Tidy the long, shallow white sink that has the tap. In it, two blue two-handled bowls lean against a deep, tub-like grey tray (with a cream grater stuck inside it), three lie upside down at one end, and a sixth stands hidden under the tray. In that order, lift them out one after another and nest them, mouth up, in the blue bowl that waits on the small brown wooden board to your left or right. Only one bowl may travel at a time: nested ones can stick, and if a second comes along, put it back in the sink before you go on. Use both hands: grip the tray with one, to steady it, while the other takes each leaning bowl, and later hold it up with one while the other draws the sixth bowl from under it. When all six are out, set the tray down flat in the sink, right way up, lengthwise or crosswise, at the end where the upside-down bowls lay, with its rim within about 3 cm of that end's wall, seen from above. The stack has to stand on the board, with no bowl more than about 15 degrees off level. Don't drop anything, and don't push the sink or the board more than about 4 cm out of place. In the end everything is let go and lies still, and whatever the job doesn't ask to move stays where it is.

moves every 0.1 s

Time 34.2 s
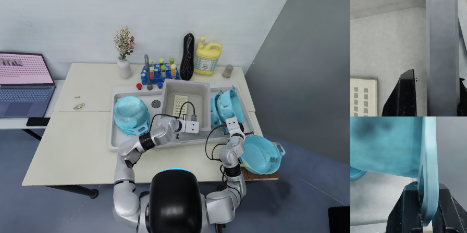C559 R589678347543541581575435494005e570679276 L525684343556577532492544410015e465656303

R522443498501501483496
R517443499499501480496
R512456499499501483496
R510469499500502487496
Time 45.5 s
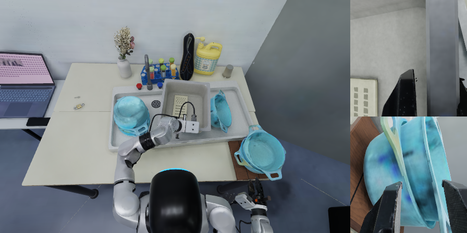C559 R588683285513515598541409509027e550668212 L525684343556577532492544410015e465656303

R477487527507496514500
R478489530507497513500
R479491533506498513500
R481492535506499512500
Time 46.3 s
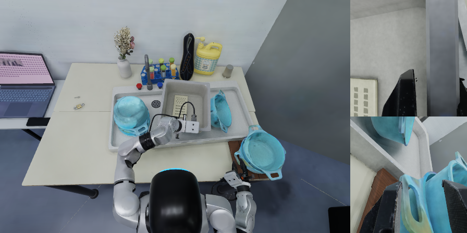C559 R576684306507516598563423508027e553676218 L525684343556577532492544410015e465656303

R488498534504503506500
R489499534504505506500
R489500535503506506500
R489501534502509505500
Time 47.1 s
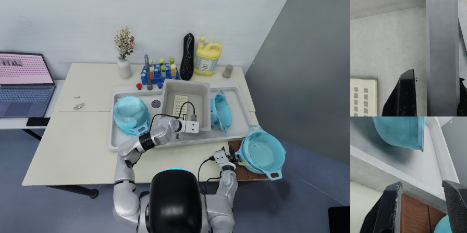C559 R571691323518523595574432502027e552690235 L525684343556577532492544410015e465656303

R494495523503508500500
R497497518502507500500
R498494515503505499500
R499492514505503499500
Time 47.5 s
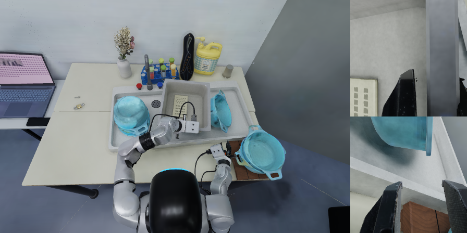C559 R570693329525527593575434498027e550693243 L525684343556577532492544410015e465656303

R499490514505502498500
R499490514506501498500
R499489513506501498500
R499488513506501498500
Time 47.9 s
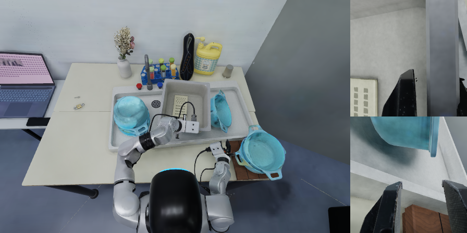C559 R570695332527528592575434498027e550694246 L525684343556577532492544410015e465656303

R498486512506501498500
R498486509506501498500
R498486507506500498500
R498485507507500498500
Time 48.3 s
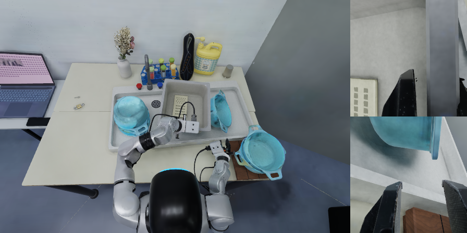C559 R570695333528528592575434497027e550694248 L525684343556577532492544410015e465656303

R497484507507500498500
R497484507507500498500
R497488505505500499500
R498491503503500499500
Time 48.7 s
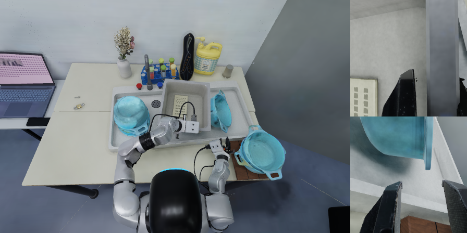C559 R570693334528524593574434494027e550694249 L525684343556577532492544410015e465656303

R499494502
R500497500
hold
hold
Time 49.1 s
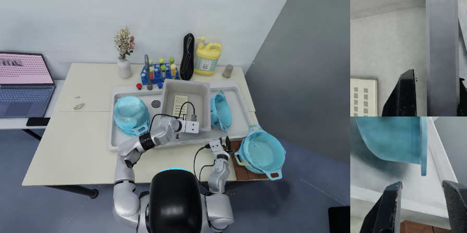C559 R570691335528522593574433493027e550694249 L525684343556577532492544410015e465656303

hold
hold
R502500511500501497500
R503499520500502494500
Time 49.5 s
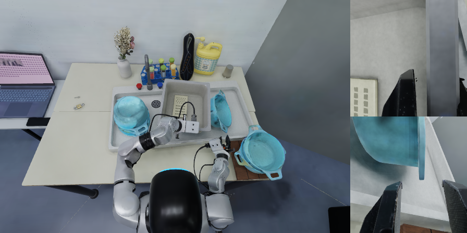C559 R570690337529521593573432492027e550694251 L525684343556577532492544410015e465656303

R504502520498502494500
R506507515497501497500
R506507513
R506507513
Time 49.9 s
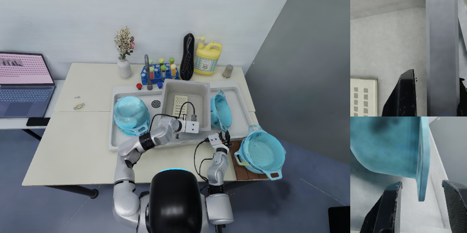C559 R571691343531521593570429493027e551694257 L525684343556577532492544410015e465656303

R505505511
R505504509
R504503508
R504503508
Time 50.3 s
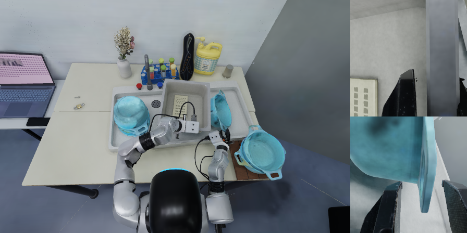C559 R572692346531521593570429493027e552694260 L525684343556577532492544410015e465656303

R504503508
R504502508
R502501505
R502501503
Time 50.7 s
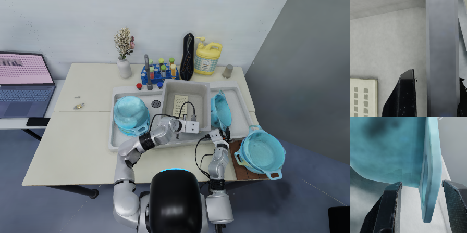C559 R573693348531521593570429493027e552694261 L525684343556577532492544410015e465656303

hold
hold
hold
hold
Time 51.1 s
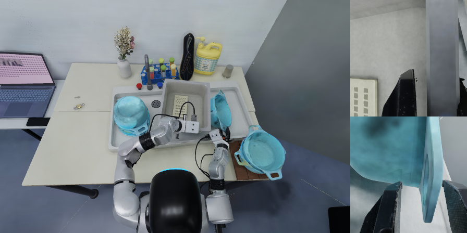C559 R573693348531522593570429493027e552694261 L525684343556577532492544410015e465656303

hold
R500499500501500500472
R500500500501501500472
R500500500500500500486
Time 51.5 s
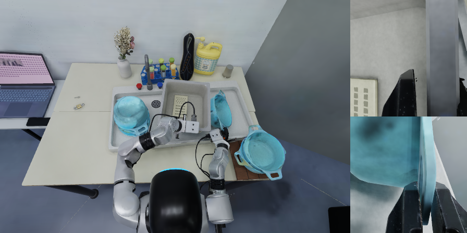C559 R573692348532520593570429492005e552694262 L525684343556577532492544410015e465656303

R499502500
R499502500
R499502500
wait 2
R501498500
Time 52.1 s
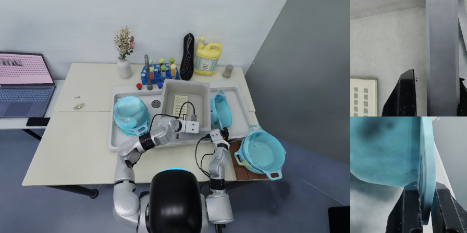C559 R573692348532520593570429492005e552694262 L525684343556577532492544410015e465656303

R502494499
R506485499
R511477498
R518463498502501496496
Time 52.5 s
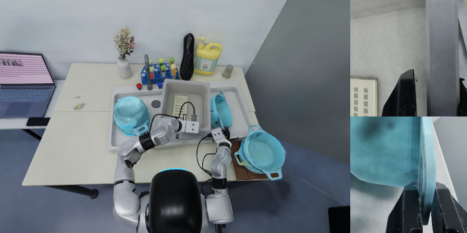C559 R575690348530526592571430497005e555692263 L525684343556577532492544410015e465656303

R523450497503502492496
R522436498504501485496
R520432497502501480496
R515445497502502482496
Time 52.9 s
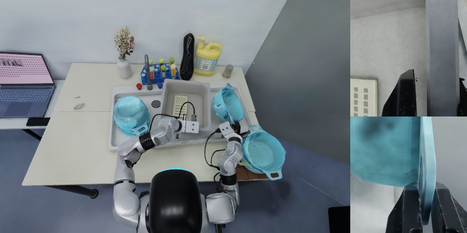C559 R582672348532521592559419498005e564687268 L525684343556577532492544410015e465656303

R509460498503502487496
R505478498503502493496
R505483498504502495496
R504486499504502496496
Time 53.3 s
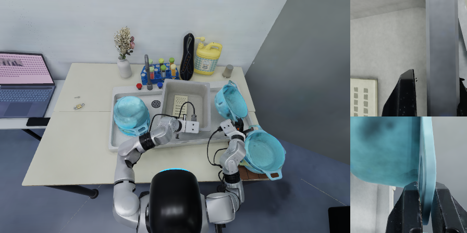C559 R582668347533520592554416499005e567684270 L525684343556577532492544410015e465656303

R505486499504502497496
R505486499505502497496
R505486499505502497496
R505487499504502497496
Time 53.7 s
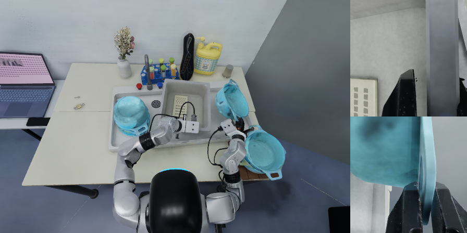C559 R583666347534518592553415497005e568684270 L525684343556577532492544410015e465656303

R503492499503501498496
R502496499
hold
hold
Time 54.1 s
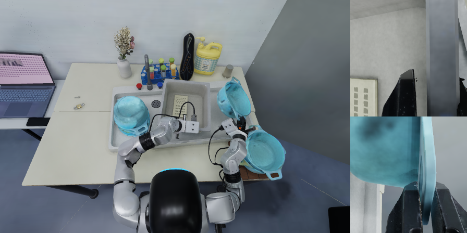C559 R584664347535515592551414494005e568684270 L525684343556577532492544410015e465656303

R499503500
R499502500
hold
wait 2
R509499491500500497496
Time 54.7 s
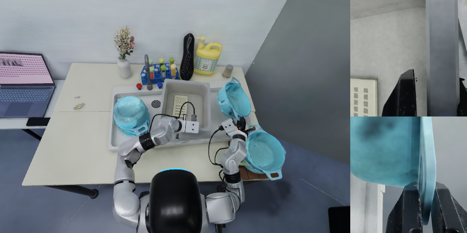C559 R584664347535515592551414495005e568684269 L525684343556577532492544410015e465656303

R518496482500500494496
R525488474501500492496
R526479472504500490496
R525477471505499490496
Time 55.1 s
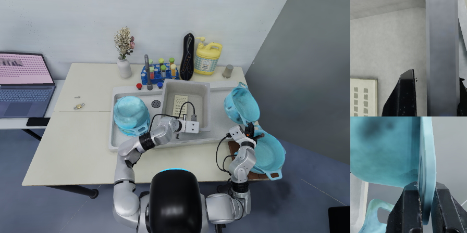C559 R591663339537513592544411495005e571683261 L525684343556577532492544410015e465656303

R518482480504499492496
R516480478504499492496
R516479474503500491496
R520478467503500489496
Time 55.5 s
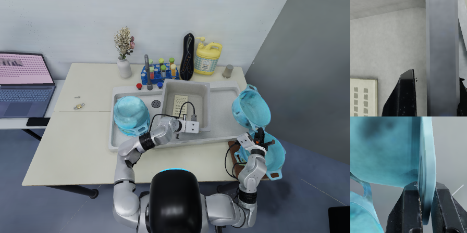C559 R598659331537507593536407493005e573682251 L525684343556577532492544410015e465656303

R514480476503500492496
R512483474502500492496
R513486468501501492496
R515487461499501490496
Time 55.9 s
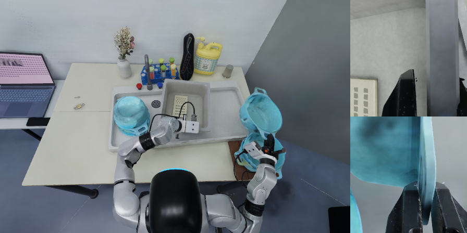C559 R603654321538502592525404492005e572680243 L525684343556577532492544410015e465656303

R510487472501500492496
R509491471500500493496
R511497465498502493496
R513500457497503492496
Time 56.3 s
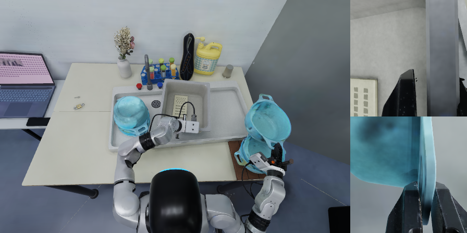C559 R606651308538500592513401494005e569678233 L525684343556577532492544410015e465656303

R509497468498502494496
R507500471499501495496
R506505472498501495496
R508510470497502496496
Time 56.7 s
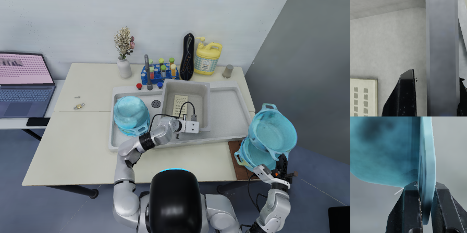C559 R608653299539499592505400497005e564677226 L525684343556577532492544410015e465656303

R507506474498502496496
R505504478499501497496
R505502484
R505504488
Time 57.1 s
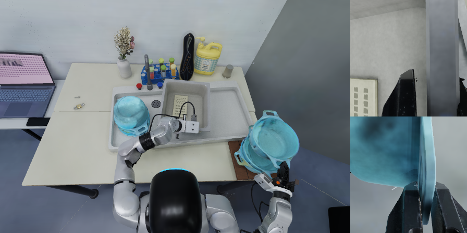C559 R608655293539500592501400499005e561676223 L525684343556577532492544410015e465656303

R505505491
R506507490500502501496
R506509491499503500496
R505509491
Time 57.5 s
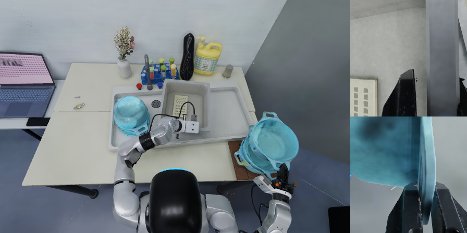C559 R609657292539499592500400499005e559677222 L525684343556577532492544410015e465656303

R505509492
R505507493
R505505493
R504502494
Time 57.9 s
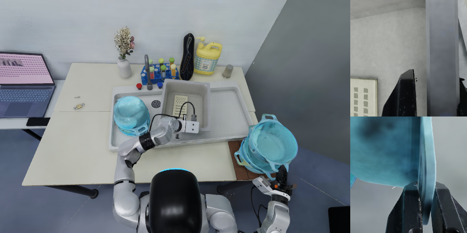C559 R609659291539499592499400499005e558678222 L525684343556577532492544410015e465656303

R504501495
R504501495
R504500495
R504500495
R504500495
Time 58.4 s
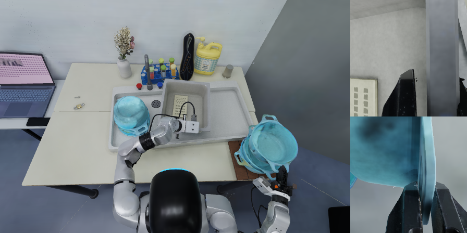C559 R609659291540500592500400500005e558677222 L525684343556577532492544410015e465656303

R503499497
R502499498
hold
hold
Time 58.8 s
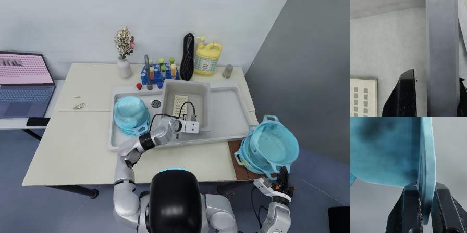C559 R610659290541500591501400499005e558677222 L525684343556577532492544410015e465656303

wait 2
R499509500499500499496
R499517500
R499521501
R499520502
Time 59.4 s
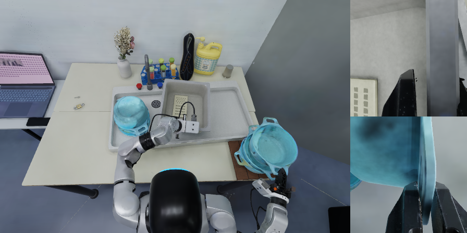C559 R610663289542499591500400499005e556679222 L525684343556577532492544410015e465656303

R498516502
R498515502
R498513503498499500496
R498512503
